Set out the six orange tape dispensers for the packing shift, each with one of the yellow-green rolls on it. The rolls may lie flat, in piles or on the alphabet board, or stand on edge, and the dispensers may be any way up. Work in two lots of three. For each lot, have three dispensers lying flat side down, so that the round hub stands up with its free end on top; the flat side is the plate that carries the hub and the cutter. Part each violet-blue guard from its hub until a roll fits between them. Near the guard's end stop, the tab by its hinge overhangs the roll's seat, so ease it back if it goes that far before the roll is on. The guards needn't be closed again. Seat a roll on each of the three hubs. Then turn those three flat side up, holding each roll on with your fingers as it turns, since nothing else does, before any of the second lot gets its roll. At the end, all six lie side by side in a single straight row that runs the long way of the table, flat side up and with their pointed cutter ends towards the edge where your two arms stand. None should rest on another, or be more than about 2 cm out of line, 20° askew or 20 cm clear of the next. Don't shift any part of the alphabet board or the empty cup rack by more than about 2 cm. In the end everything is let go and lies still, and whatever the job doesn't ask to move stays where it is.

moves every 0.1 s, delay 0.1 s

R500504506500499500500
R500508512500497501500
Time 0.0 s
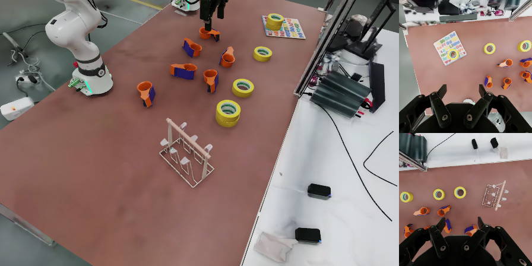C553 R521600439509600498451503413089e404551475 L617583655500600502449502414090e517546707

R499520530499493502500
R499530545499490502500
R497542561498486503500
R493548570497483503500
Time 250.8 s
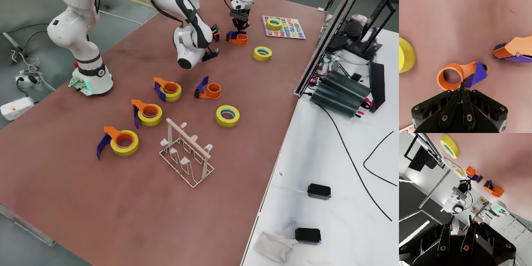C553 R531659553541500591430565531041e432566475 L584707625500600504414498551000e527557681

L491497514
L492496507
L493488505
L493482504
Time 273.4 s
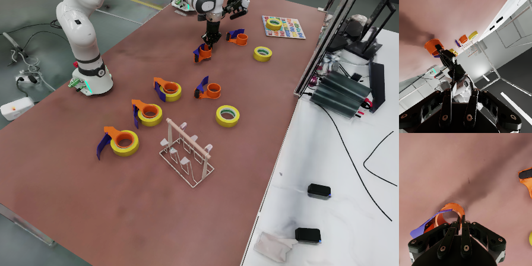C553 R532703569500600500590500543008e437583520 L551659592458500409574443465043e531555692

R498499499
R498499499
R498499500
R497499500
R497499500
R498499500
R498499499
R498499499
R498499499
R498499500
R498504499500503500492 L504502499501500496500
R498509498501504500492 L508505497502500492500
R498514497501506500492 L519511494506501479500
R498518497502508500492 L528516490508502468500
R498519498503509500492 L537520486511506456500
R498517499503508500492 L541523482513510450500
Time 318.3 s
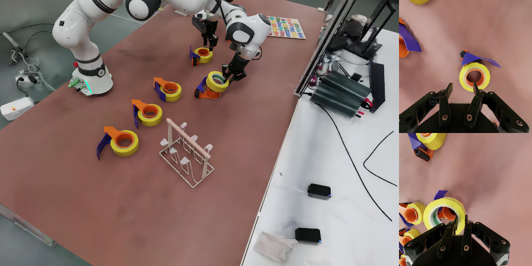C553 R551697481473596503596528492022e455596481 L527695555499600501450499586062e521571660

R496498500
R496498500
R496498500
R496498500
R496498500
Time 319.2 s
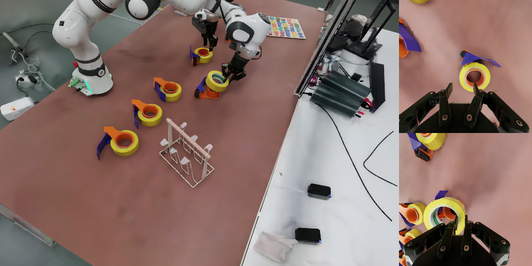C553 R550696481472596503596528491022e455595481 L527695555499600501450499586062e521572660

hold
hold
hold
hold
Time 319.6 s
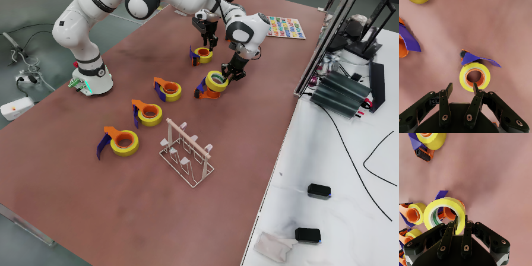C553 R549696481472596503596528491022e454595481 L527695555499600501450499586062e521572660

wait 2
R501504500500499500490
R501509500
R502514500501498501490
R502518500501498502490
R504520500502497502490
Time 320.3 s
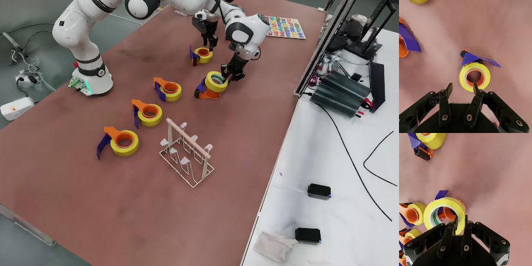C553 R549697482472596503596528491022e455595481 L527695555499600501450499586062e521572660

R505522500502497502490
R507520500502497501490
R509516500502496501490
R508513500501496500490
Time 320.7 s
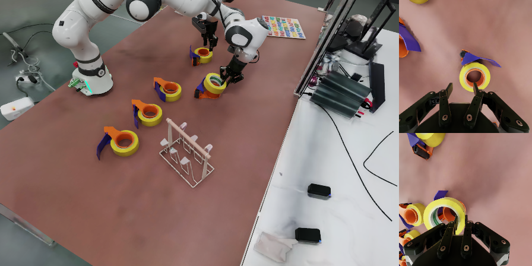C553 R548700482470595503595530492022e455596481 L527695555499600501450499586062e521572660

R506513500501497500490
R503513500501497500490
R501513500
R499513500
R497513500
R494513500
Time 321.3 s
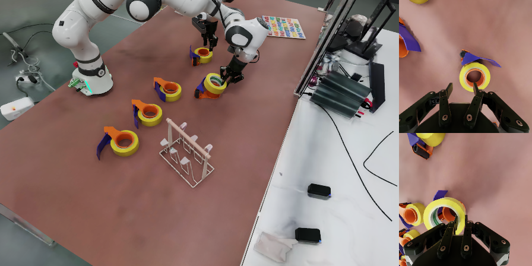C553 R548701482470595503595530492022e455596481 L527695555499600501450499586062e521572660

R492513501
R491514501501498499490
R490514501501498498490
R489515501501498496490
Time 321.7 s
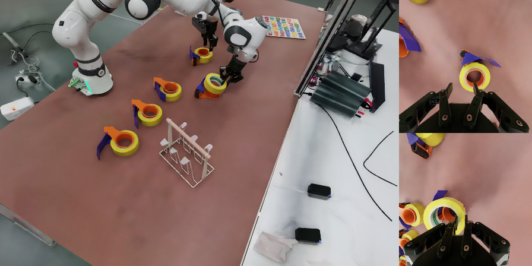C553 R548701482472596502596528493022e454594481 L527695555499600501450499586062e521572660

R488516501501498496490
R488516501501498495490
R487517501501498496490
R487517501500498496490
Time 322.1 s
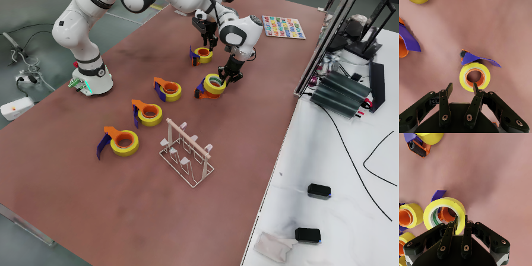C553 R548700482479598502597521493022e451588481 L527695555499600501450499586062e521572660

R487517501500498496490
R488516501500499496490
R488516501500499497490
R488516500501499497490
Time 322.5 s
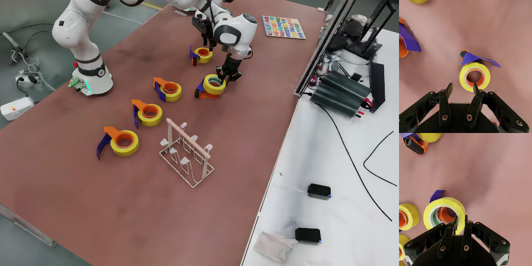C553 R547700482486599501599514494022e448583481 L527695555499600501450499586062e521572660

R489516500501500497490
R489516500
R490516500
R490516500
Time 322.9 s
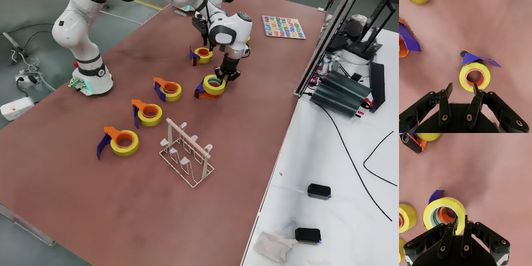C553 R546700482491600501599509494022e445579481 L527695555499600501450499586062e521572660

R491516500
R492516499
R493516499
R493516499
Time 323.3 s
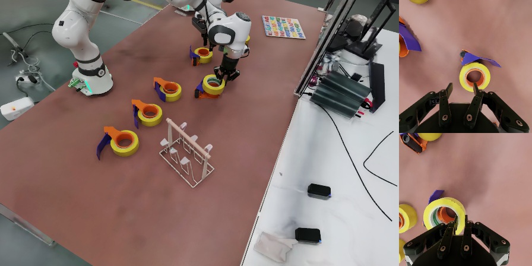C553 R546700482492600501599508495022e445579481 L527695555499600501450499586062e521572660

R493516499
R493509499
R493501499
R496488499501500506490
R499476499501500509490
R510466498501500514490
R523460497502500517490
R529480497502500515490
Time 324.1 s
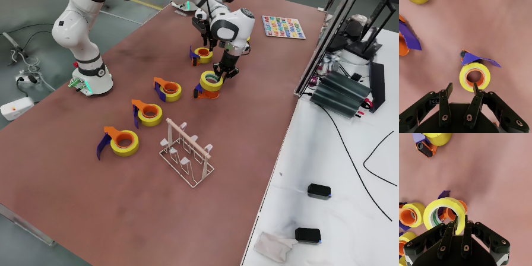C553 R542693482481598501598519494022e445580481 L527695555499600501450499586062e521572660

R531507497503500511490
R526530499503500507490
R519539500503499504490
R514530501502499502490
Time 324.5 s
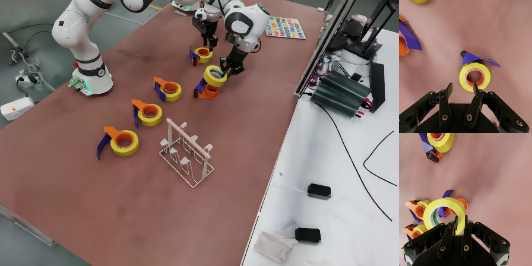C553 R547689481471596502596529493022e451589481 L527695555499600501450499586062e521572660

R511516502
R511505502
R511500502
R510501502
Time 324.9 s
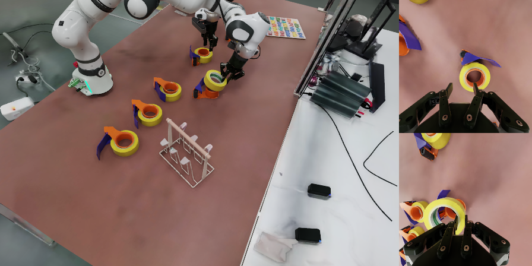C553 R548695481470595502595530493022e454594481 L527695555499600501450499586062e521572660

R509502502
R508503501
R508503501
R508503501
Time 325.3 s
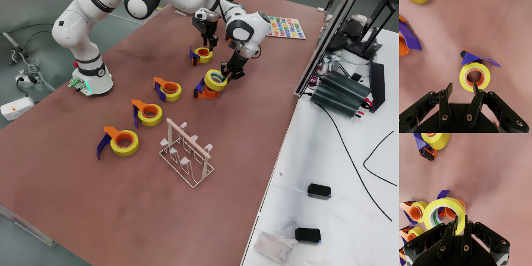C553 R548694481470596502595530493022e454594481 L527695555499600501450499586062e521572660

R508502501
R508501501
R509499502
R508496502
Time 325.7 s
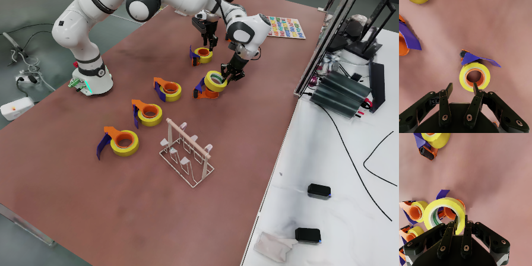C553 R548696481469595502595531494022e455596481 L527695555499600501450499586062e521572660

R507493502
R506492502
R505492502
R505493502
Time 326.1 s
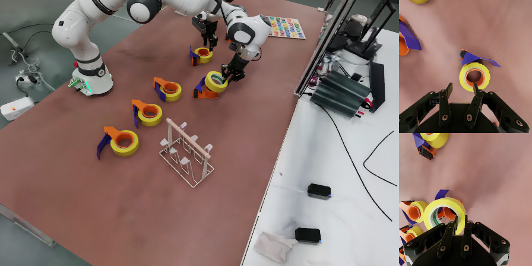C553 R549697481469595502595531494022e456598481 L527695555499600501450499586062e521572660

R504494502
R504494502
R504494502
R504494502
R504493502
R504494502
R503495502
R501496503
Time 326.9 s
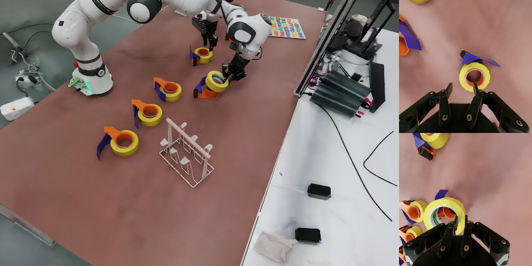C553 R550696481470595502595530494022e456598481 L527695555499600501450499586062e521572660

R501497503
R500497502
R500497502
R500497502
R500502502
R499507502
R498513502
R497518502501501500490
R497520501
R498520501
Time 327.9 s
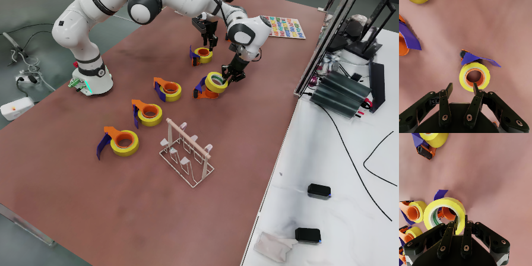C553 R549699481469595502595531495022e456599481 L527695555499600501450499586062e521572660

R498516501
R498511501
R496506501
R494503501
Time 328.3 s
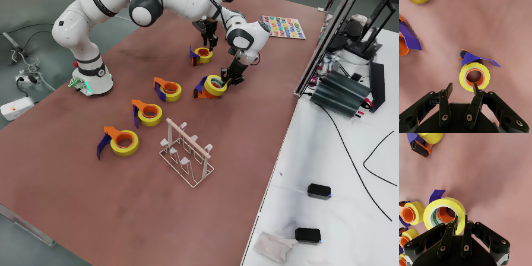C553 R549703481469595503595532495022e457601481 L527695555499600501450499586062e521572660

R493501501
R490500501
R489498501
R487497501
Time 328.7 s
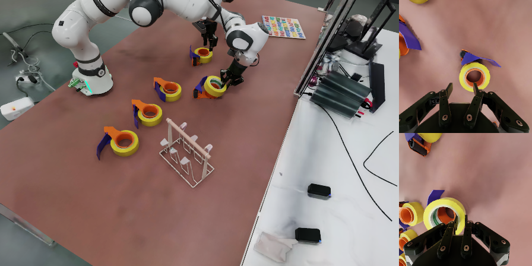C553 R548705482469595503595531495022e457601481 L527695555499600501450499586062e521572660

R486496501
R485496501
R485497501501502497490
R486496501501502495490
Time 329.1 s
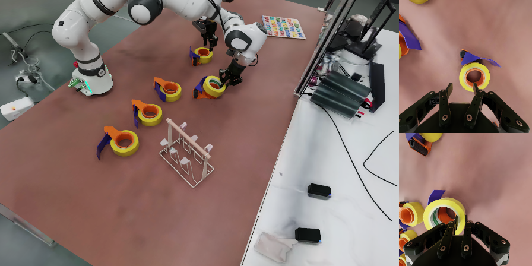C553 R547705482469595503595531495022e456598481 L527695555499600501450499586062e521572660

R486495500500502494490
R486494500500502493490
R484494500500502493490
R484494500500502493490
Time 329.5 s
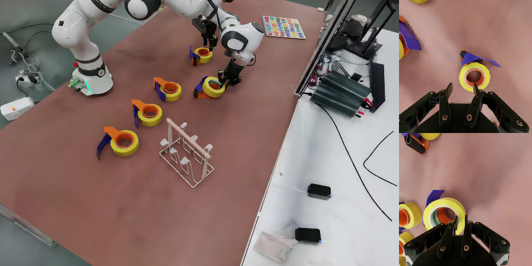C553 R547706482474597503596526495022e454594480 L527695555499600501450499586062e521572660

R484494500500502493490
R484493500500502493490
R484493499500503493490
R485492499499503493490
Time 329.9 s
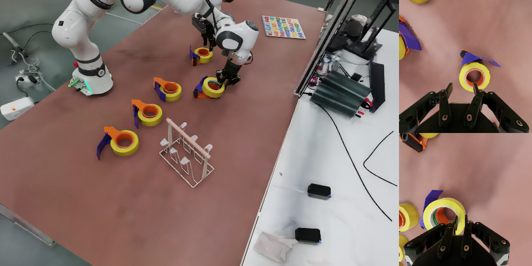C553 R546706482481598502598520496022e451588480 L527695555499600501450499586062e521572660

R485491499499503493490
R485490499499503493490
R486491498499503495490
R486491497499503496490
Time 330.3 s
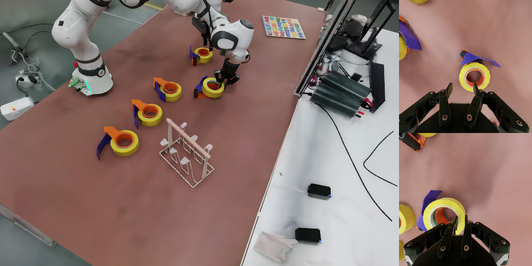C553 R546706483486599502599514496022e449584480 L527695555499600501450499586062e521572660

R487492497499503498490
R488493497499503498490
R489493497499503498490
R490493497499503498490
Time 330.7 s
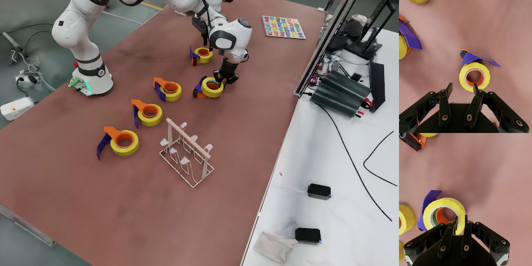C553 R545706483488599502599513496022e448583480 L527695555499600501450499586062e521572660

R490493497499503498490
R490493497499503498490
R490493497499503498490
R490492497499503499490
R490492497499503499490
R490492497499503499490
R490492497499503499490
R490492497499503499490
R490492497499503499490
R490493497
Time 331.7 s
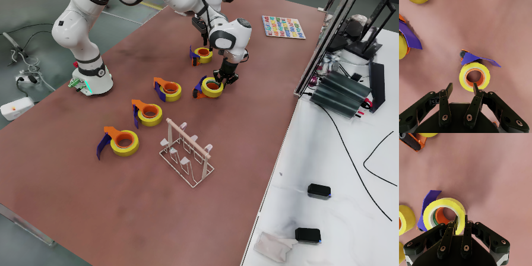C553 R545705483488599502599512495022e447582480 L527695555499600501450499586062e521572660

R490497498
R491501498
R494504499
R498505500
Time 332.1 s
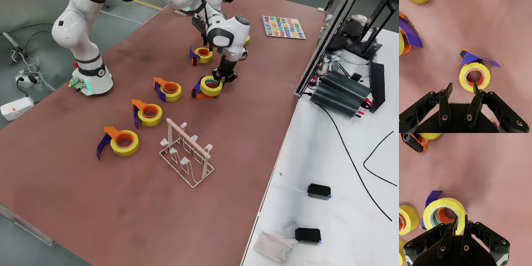C553 R543703482489599502599511493022e445579480 L527695555499600501450499586062e521572660

R500504500
R502504500
R502503500
R502503500
R502503500
R501503500500499500518 L500511499
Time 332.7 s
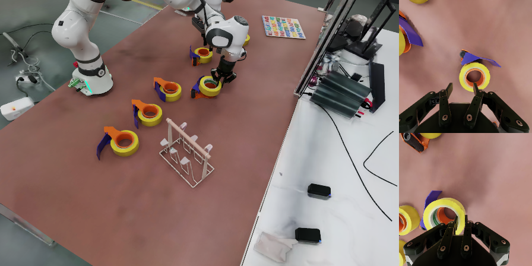C553 R542703482489599502599511493022e445578480 L527695555499600501450499586062e521572660

R500503500500499500518 L500522498499499500500
R500502500500499500518 L500534497498499501500
R500502500500499500510 L501543495
R501497500 L502546494
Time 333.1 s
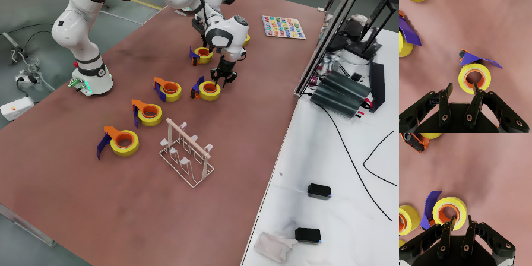C553 R542703482489599502599511493040e444578480 L527699556499600500449499586062e522573659

R501491500 L502545493499499501500
R500476501501501500500 L502536492
R498463502501502500500 L503527491
R494461509506512499500 L503516491
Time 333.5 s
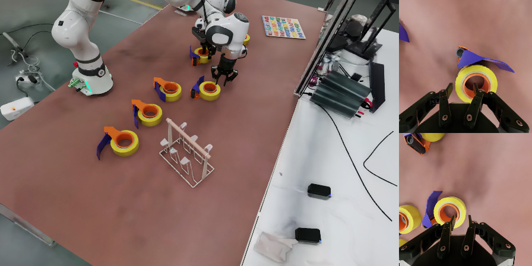C553 R543699482490600502599510492040e443576480 L527711557496600499448499585062e524578656

R491464516510521498500 L503509490
R486473528519536498500 L503505491499500498460
R483480536525547498500 L503504491499501498460
R482484541531554501500 L503505492499501498460
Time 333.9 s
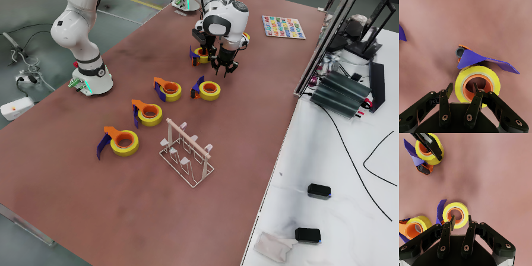C553 R541687487496599515595509469040e436569479 L527713556496600499448499585052e524579655

R481484542534557504500 L503505493500501498460
R481483543536557510508 L503506494500500499473
R482480542538557514508 L503506494500500499473
R484478543541554519511 L503499494500500499473
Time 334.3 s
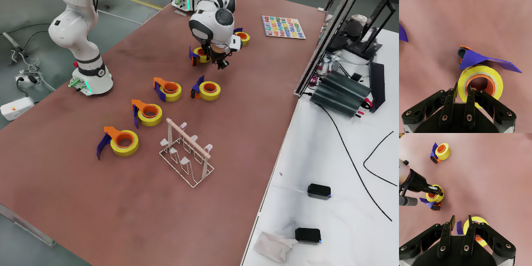C553 R535681501510587548561533428044e428563476 L527713556496600498448500585028e524579655

R486477542543551522500 L503492494
R487476542545546526507 L503472495
R487475542548542529500 L504452496
R489472543551537532507 L510438506501495500490
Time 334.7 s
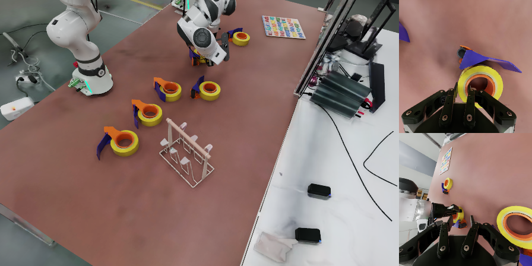C553 R529676514524564573508574433054e422559474 L527711555497600498448500585028e524578656

R491470542552533534500 L516431517502491501490
R493469540553527535507 L528436536503483504490
R496470539554523536500 L537444551504477506490
R502475535549517531505 L544451564505472507490
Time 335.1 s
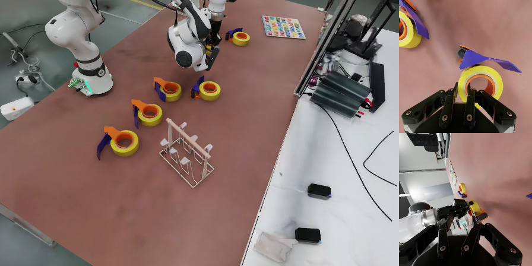C553 R522668528534532589460590483061e421559472 L534694558497600498439500579028e523569663

R507481531543513527500 L547454569506469507490
R518487529531509518500 L544454567505468507490
R526491530522506511500 L541453563504468507490
R530492525513505504500 L530457546499470510490
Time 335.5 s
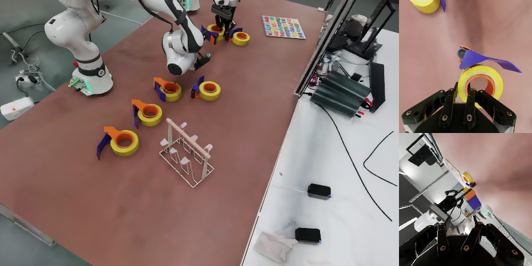C553 R518663538538508592436574520064e424561470 L551682577492600502418492556028e523559676

R532493520509504501500 L520462531493471512490
R531493511506504499500 L505472506485474515490
R530495505505504499500 L494479488478476517490
R528497501504504499500 L488485474472479518490
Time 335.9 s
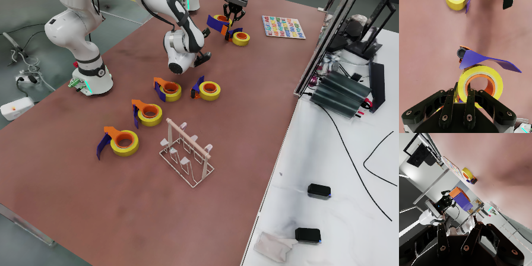C553 R519662544538504592434571525064e427563470 L558672585480597490406484529028e521553686

R527499500504504499500 L486487469470481519490
R527499500504504499500 L487487467470482520490
R527499500504504498500 L489486466470483521490
R527499500504504498500 L491484464470484522490
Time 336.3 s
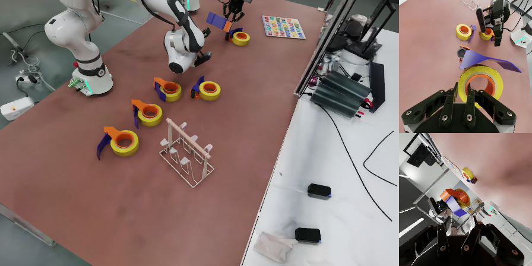C553 R519662545538504592434571525064e427563470 L553670577466583457406469513028e521552689

R527499500504504498500 L492484461470485523490
R526499500504504498500 L493485459470485525490
R526499500504504498500 L493485456469487527490
R523500501503503498500 L494483455468488528490
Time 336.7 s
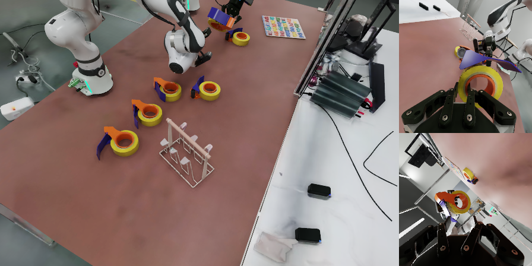C553 R520662544539503592434570526064e427563470 L549668569459558430414449508028e526554689

R520500501503503499500 L496481454467489529490
R519500501502503499500 L500480454468490527490
R518499501502503498500 L503479455470491526490
R518499501502502498500 L507480461475492520490
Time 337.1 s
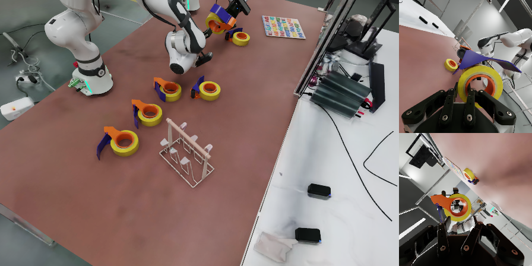C553 R521662544540502592434570527064e428564470 L544667561455526414431429515028e538561687

R517499501502502498500 L510480467479494515490
R517500501502502498500 L512481475485495508490
R517500501502502498500 L513480480489496504490
R517500501502502498500 L512479484491496501490
